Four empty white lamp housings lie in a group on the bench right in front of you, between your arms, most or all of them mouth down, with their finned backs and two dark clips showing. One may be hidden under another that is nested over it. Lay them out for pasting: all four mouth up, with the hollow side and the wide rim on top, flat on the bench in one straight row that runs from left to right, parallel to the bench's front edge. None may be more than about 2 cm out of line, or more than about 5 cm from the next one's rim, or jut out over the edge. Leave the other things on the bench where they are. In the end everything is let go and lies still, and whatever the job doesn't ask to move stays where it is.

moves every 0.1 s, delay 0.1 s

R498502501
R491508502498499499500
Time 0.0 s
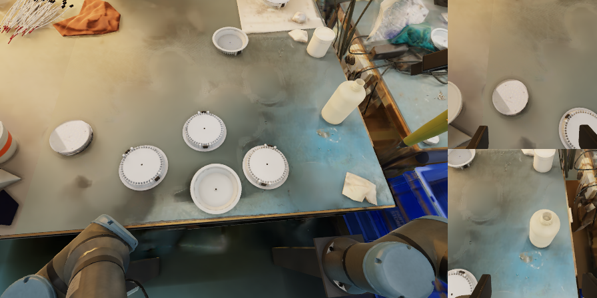C565 R608578334496587550600500508088 L385579318495588547600502507087

R480518504495498499500
R469529505491496498500
R459538504489495496500
R450546501488494494500
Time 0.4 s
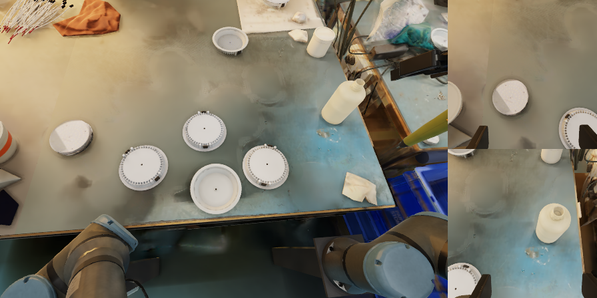C565 R600586336496590544599499511088 L385579318495588547600502507087

R443552496487493492500
R439558490486492490500
R435562482486491487500
R435565473487490484500
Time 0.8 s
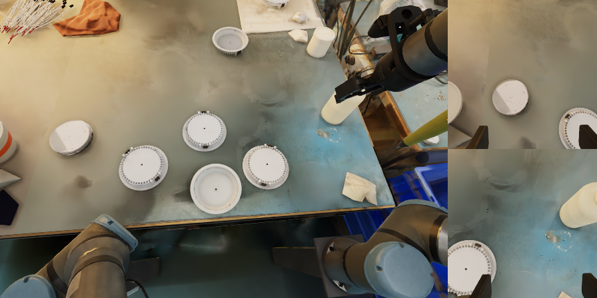C565 R578605334503596528597491521088 L385579318495588547600502507087

R436567464488490482500
R441567456491489479500
R447565449494488477500
R456562444497486475500
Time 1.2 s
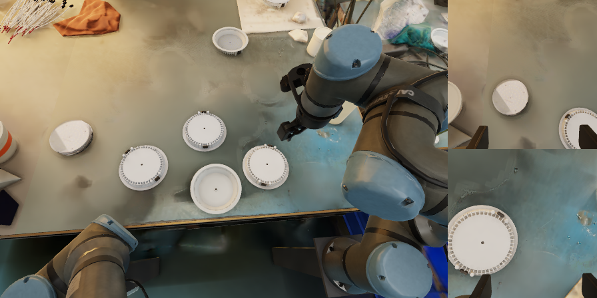C565 R555630321523596515589473537088 L385579318495588547600502507087

R465558441501486474500
R474553440505485474500
R482547442509483475500
R490541445512482476500
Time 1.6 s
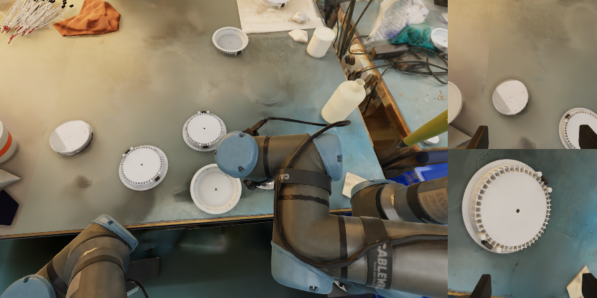C565 R542650299550583524567446550088 L385579318495588547600502507087

R496534450516481478500
R500527456519480481500
R503521462520479483500
R504515468521479486500
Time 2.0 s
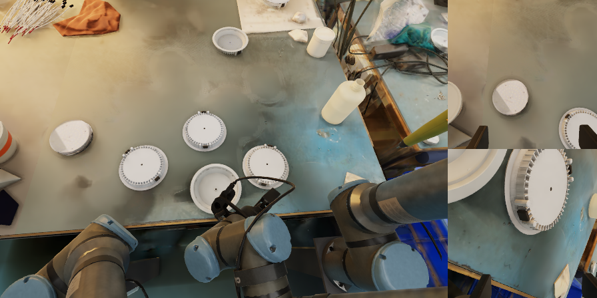C565 R541663281560560552536421550088 L385579318495588547600502507087

R504510472521479489500
R503506477521479492500
R502503481520480494500
R501500484518481495500
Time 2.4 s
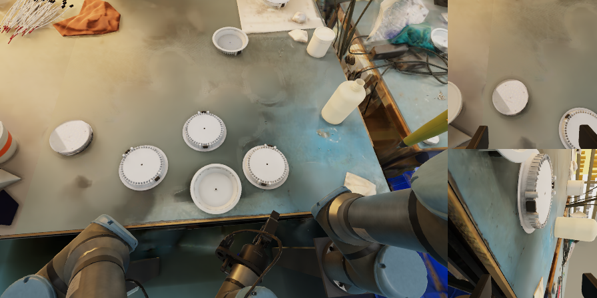C565 R542666271549534580512406533088 L385579318495588547600502507087

R500498486516483497500
R499497489513485498500
R498497492511488500500
R498497494508491500500
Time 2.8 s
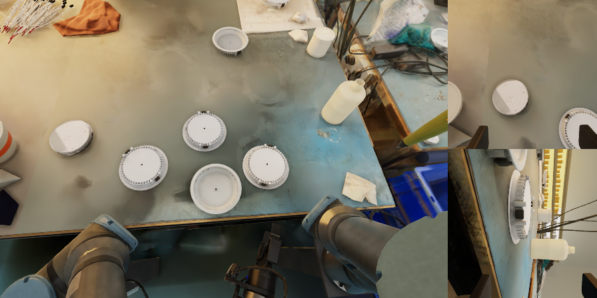C565 R542666266532516594503401515088 L385579318495588547600502507087

R499498496505495500500
R500499498502498500500
hold
hold
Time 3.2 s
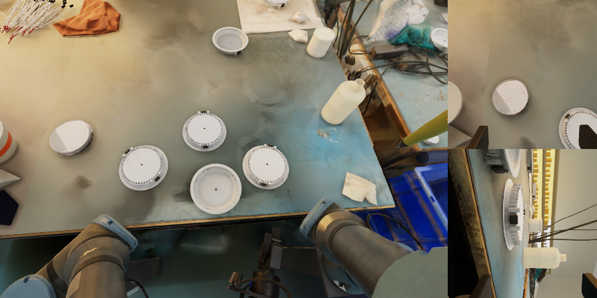C565 R541665265526510596503401510088 L385579318495588547600502507087

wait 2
L501500501500501500500
L503500505499505501500
L506499511498510502500
L509499518497516503500
L513499524496520503500
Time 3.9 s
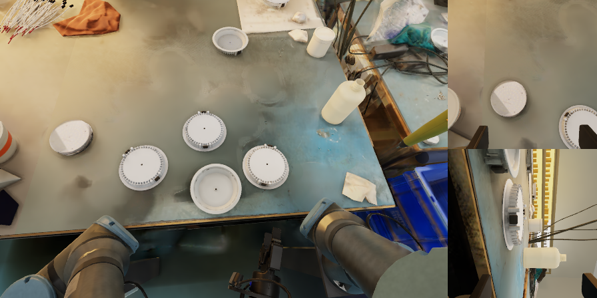C565 R541665265526510596503401510088 L386579321498589546600503499087

L518501530496526504500
L524503536495530504500
L530506541495534505500
L536508545495537506500
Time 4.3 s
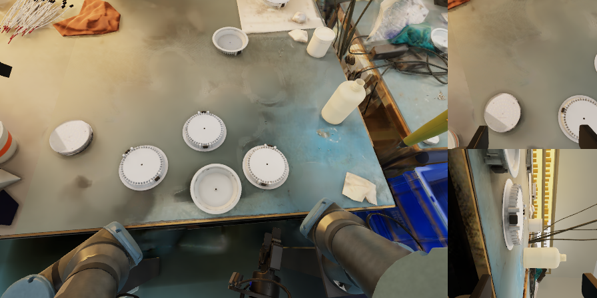C565 R541665265526510596503401510088 L394580332508591540594507465087

L544513548495541506500
L553517551495544506500
L563523552495547506500
L573529550496548506500
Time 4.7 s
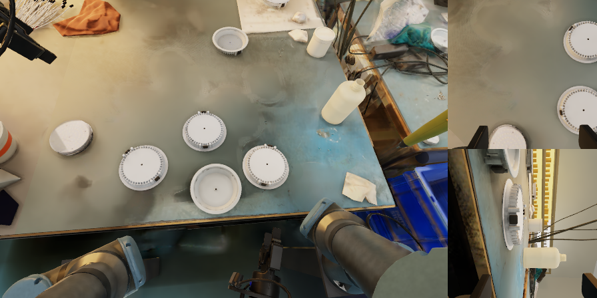C565 R541665265526510596503401510088 L411585350519594527562509422087

L582535547497550505500
L592541542497551505500
L600546536497552504500
L607552527497552504500
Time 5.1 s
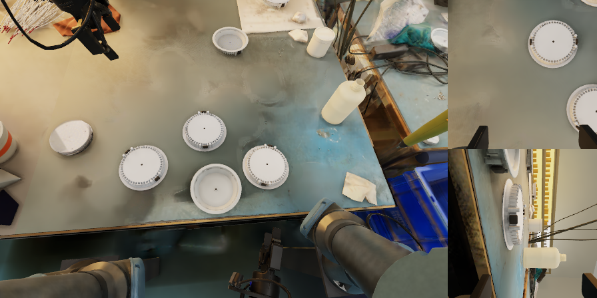C565 R541665265526510596503401510088 L442598366524597508502508400087

L611557517497551503500
L615561506497550502500
L615563496497549502500
L612565485497547501500
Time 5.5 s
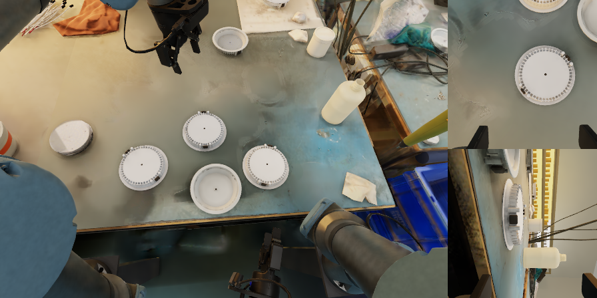C565 R541665265526510596503401510088 L484619371520597490441504419087

L607565476497545501500
L600564468496542501500
L591561462497539501500
L581558459497535500500
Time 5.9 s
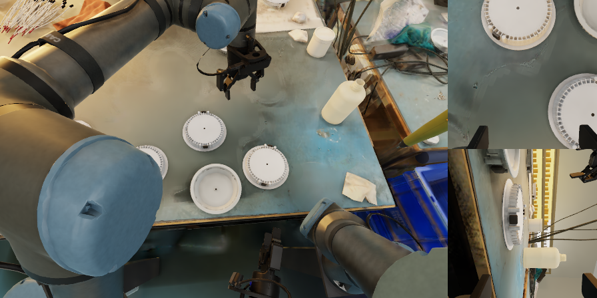C565 R541665265526510596503401510088 L522643362509597477407500464087

L569552459497531499500
L558545463497526500500
L544537467497521500500
L532528475498515500500
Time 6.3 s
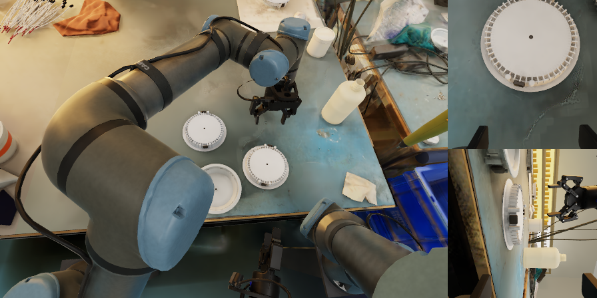C565 R541665265526510596503401510088 L547661347500596472400500502087

L518517484499509500500
L509507493500504500500
L502502499
hold
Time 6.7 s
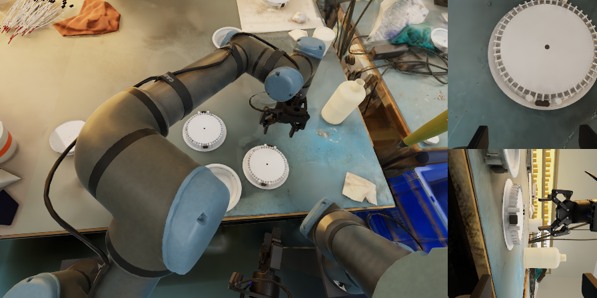C565 R541665265526510596503401510088 L553667341496596471401500513087

hold
hold
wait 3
R498505501500500500480 L497504499500499500500
R497511501500500500480 L493508499
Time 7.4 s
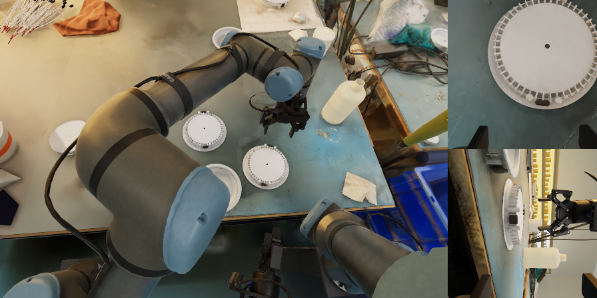C565 R541665265526510596503401510087 L553667341496596471401500513087

R495515501500500500481 L489510498500498500500
R495516501 L488508498
R495515501 L489508498500498500500
R495515501 L490509498
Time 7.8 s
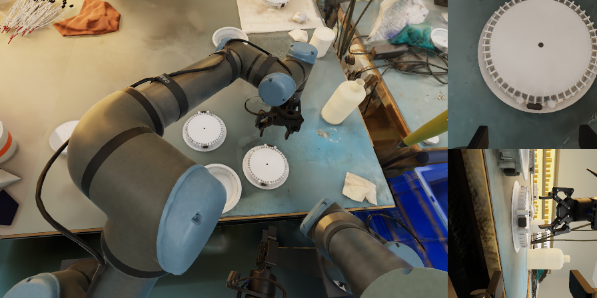C565 R540670265526510596503400510068 L550671341497596471401500511087

R495514501 L490509498500498500500
R495515501 L493510498
R495515501 L497511499
R497513505 L500513500
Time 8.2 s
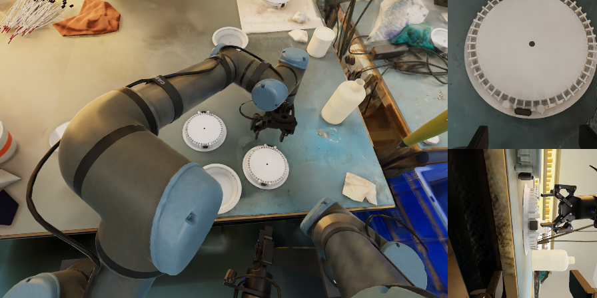C565 R539675266526510596503400510068 L547675340497596471400500509087

R500511510 L499517499
R502509512 L499515499
R501505508 L499512495
R500502504 L499510491
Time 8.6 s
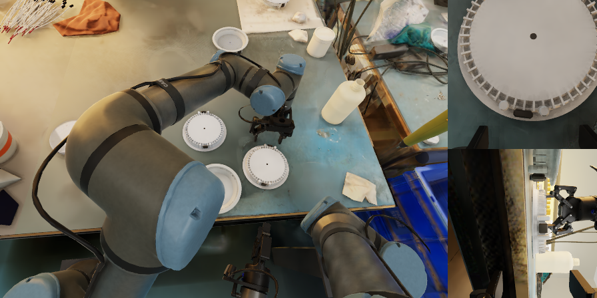C565 R539679269526510596503401510068 L547680340497596471400500509087

L499506486
L500500484
L499497483
L499497483
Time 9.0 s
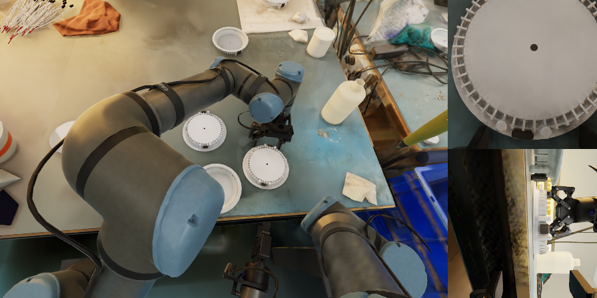C565 R539680269526510596503401510068 L546682336497596471400500509087

L499496484
L499497483
L499498482
L499497483
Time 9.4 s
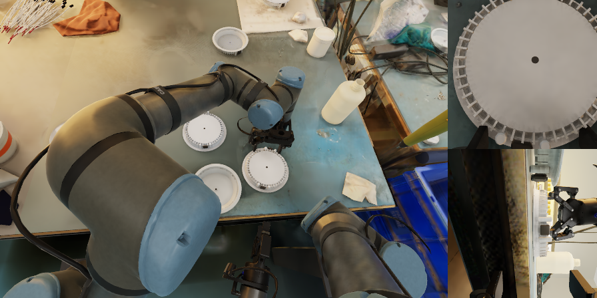C565 R538680269526510596503401510068 L546682330497596471400500509087

L500498482
L500500500
L500500500
L500501511
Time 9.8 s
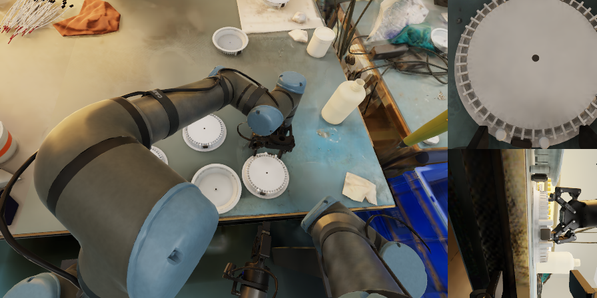C565 R538680269526510596503401510068 L546681328497596471400500509087

L499501498
hold
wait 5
L499499495
L499497490
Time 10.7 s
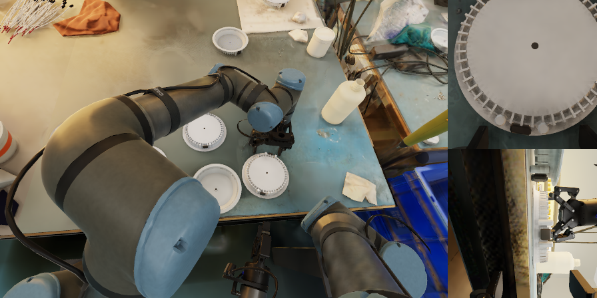C565 R538680269526510596503401510068 L545682329497596471400500509087

L499496485
L499495485500499500500
L498496486
L498496486
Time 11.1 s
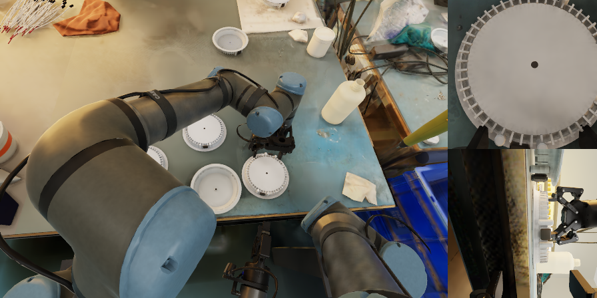C565 R538680269526510596503401510068 L545680324497596471400500509087

L499496485
L499496486500499500500
L499496487
L499496487
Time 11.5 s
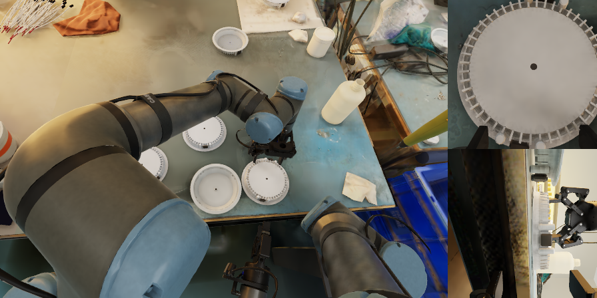C565 R538680269526510596503401510068 L544679319497596471400500508087

L500495495
L501494504
L501500510
L500508509
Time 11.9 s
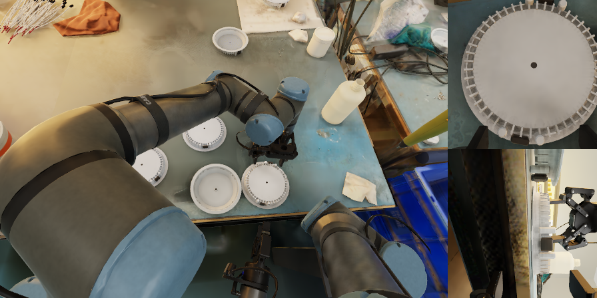C565 R538680269526510596503401510068 L544677317498596471400500508087

L500514509
L500514510
L500513510
L500507500
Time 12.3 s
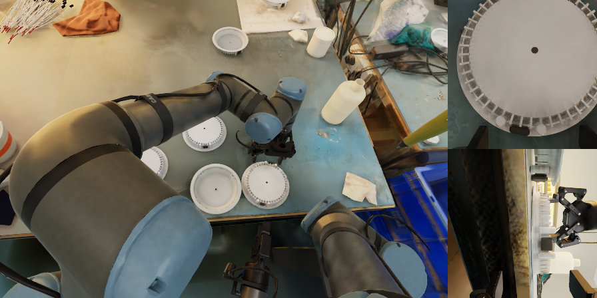C565 R538680269526510596503401510068 L544681320498595470400500507087

L499501491
L499497486
L499496486
L500496486
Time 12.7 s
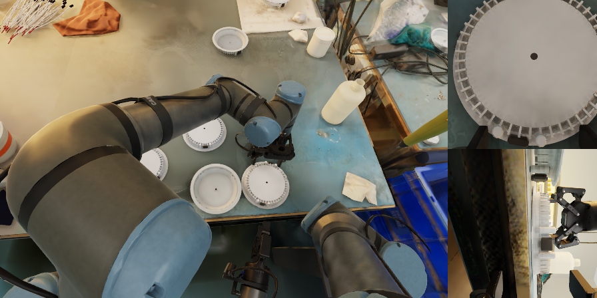C565 R538680269526510596503401510068 L544681318497595470400500508087

L499496486
L500496486
L499496485
L500496486
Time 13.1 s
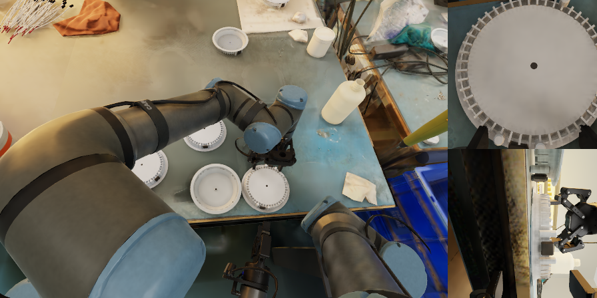C565 R538680269526510596503401510068 L544680312498596471400500508087

L500496486
L500496486
L499496485
L500495495
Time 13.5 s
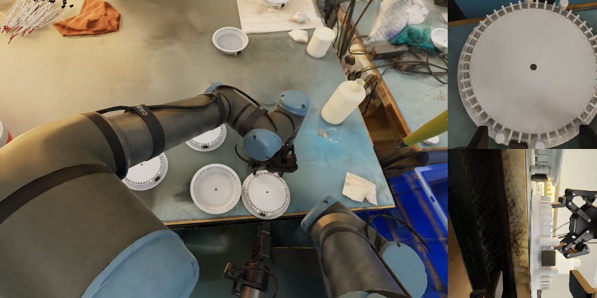C565 R538680269526510596503401510068 L543678307498596471400500508087

L501494505
L501500510
L500508510
L500515509
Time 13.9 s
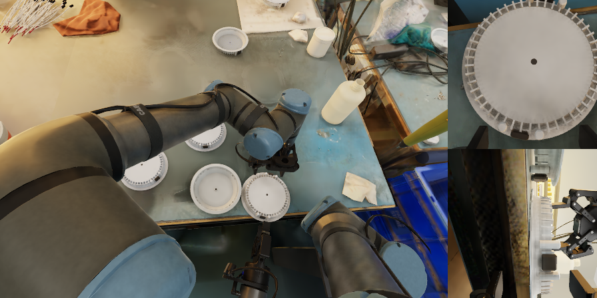C565 R538680269526510596503401510068 L543677308498596470400500507087

L500515510
L500513509
L500506500
L500500492
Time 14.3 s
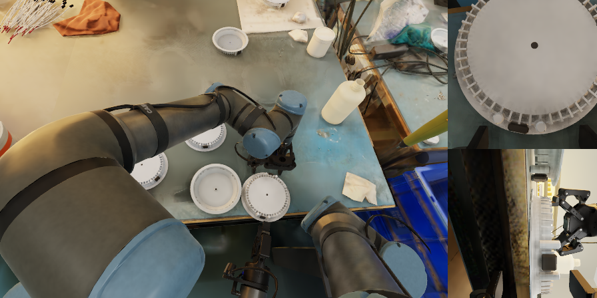C565 R538680269526510596503401510068 L544682310498596470400500507087

L499497487
L499496486
L499496485
L500496486
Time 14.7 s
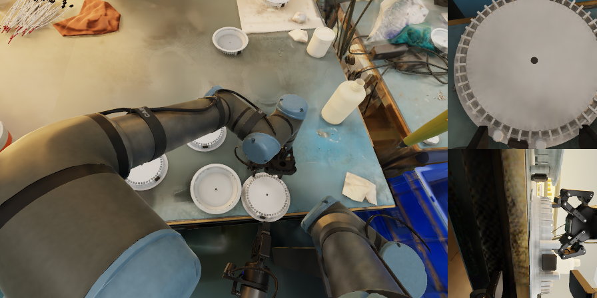C565 R538680269526510596503401510068 L543681306498596471400500508087

L500496486
L500496486
L499497486
L499497487
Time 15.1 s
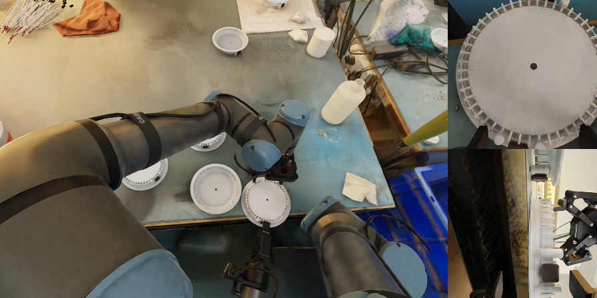C565 R538680269526510596503401510068 L543679301497596471400500508087

L499497488
L500497488
L500497490
L500498494
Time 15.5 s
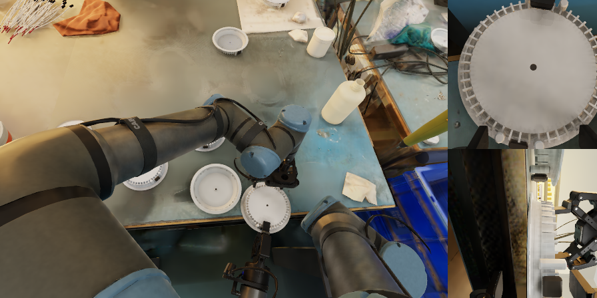C565 R538680269526510596503401510068 L542678296498596471400500508087

L500497499
L500495502
L501493503
L501493504
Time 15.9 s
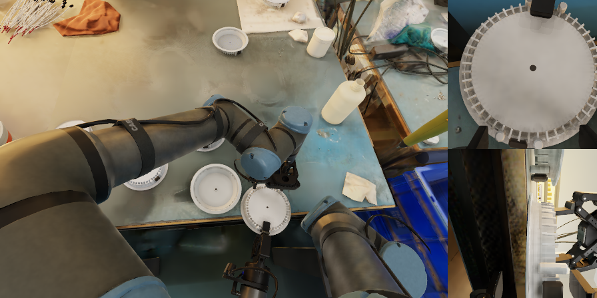C565 R538680269526510596503401510068 L542677295497595470400500508087

L501495504
R500496500 L500493504
R500493500 L500489504
R501491500 L500486504
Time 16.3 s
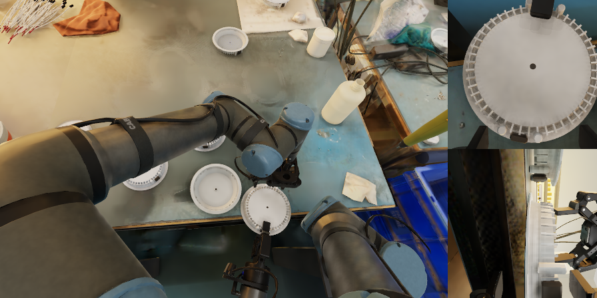C565 R538679269526510596503401510068 L542675296497595470400500508087

R501492500 L501485503
R500495500 L500491502
R500498500 L500496502
hold
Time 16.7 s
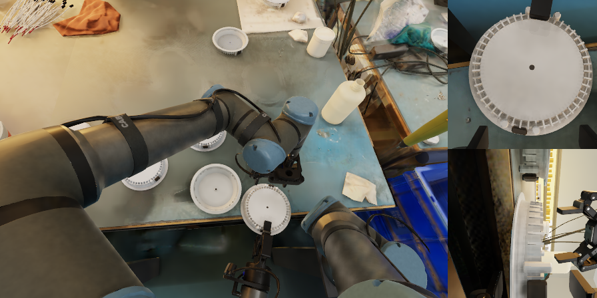C565 R539677269526510596503401510068 L543670297498595470400500508087

hold
L498499502
L492497502501503498500
L482494502502507497500
L472491502504511496500
L464489502505514495500
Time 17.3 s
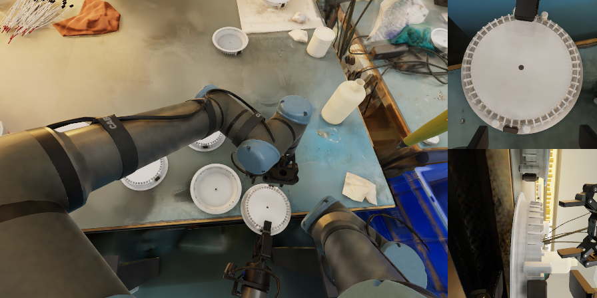C565 R539677269526510596503401510068 L538669297498596472401502513087

L458488500505517495500
L452488498506519494500
L448489495506521495500
L444491493507522495500
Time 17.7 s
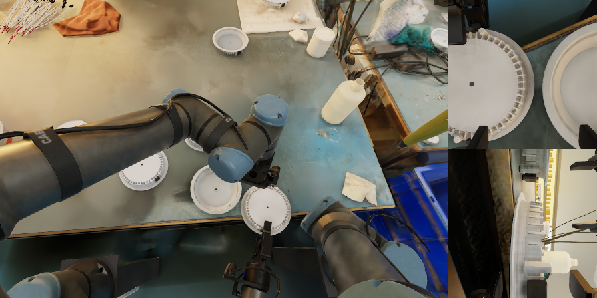C565 R539677269526510596503401510068 L523665297500598479406507535087

L444494490507523496500
L444497487508522496500
L446499484507522496500
L448502483507522497500
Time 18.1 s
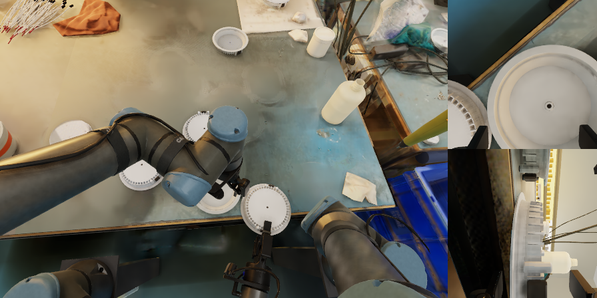C565 R539677269526510596503401510068 L502663293500599488421508560087

L452504483507521498500
L458506483507519500500
L464506484506516500500
L471506486504513500500
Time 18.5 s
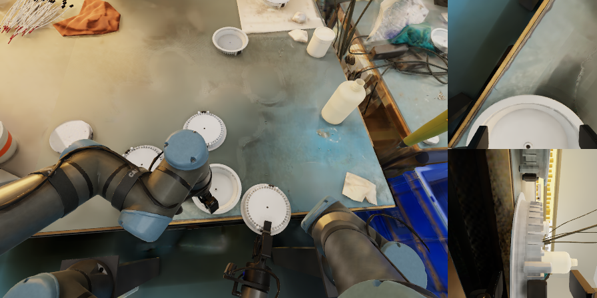C565 R539677269526510596503401510068 L485664287501600496439503579087

L478505489503509500500
L487504494502506500500
L495502498
hold
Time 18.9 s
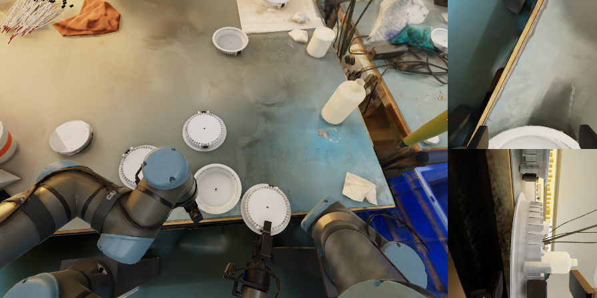C565 R539677269526510596503401510068 L477666283500600500449500586087

hold
hold
hold
R500499500500500500460
R500498500500500500460
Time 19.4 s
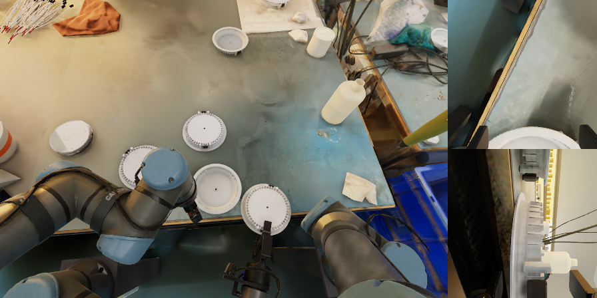C565 R539677269526510596503401510068 L477666283501600500449500586087

R500497500500500500460
R500498500500500500460
R500495500500500499463
R500493500500500500466
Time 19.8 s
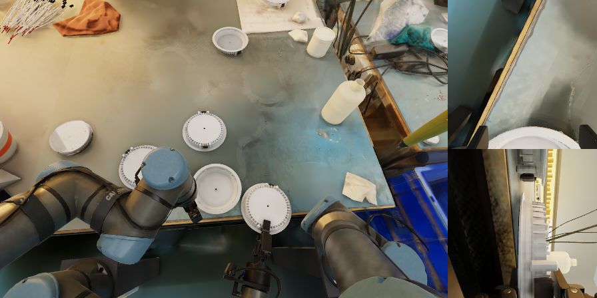C565 R539676269526510596503401510034 L477666283501600500449500586087

R501490501501501499466
R502491501501502500466
R503491503502503503490
R504491504503503507490
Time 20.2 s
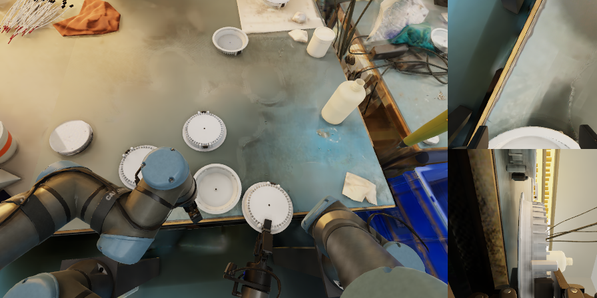C565 R539673270527509596503400509034 L477666283501600500449500586087

R504491506505504511490
R503491508505504514490
R502491509506504515490
R502491510505504514490
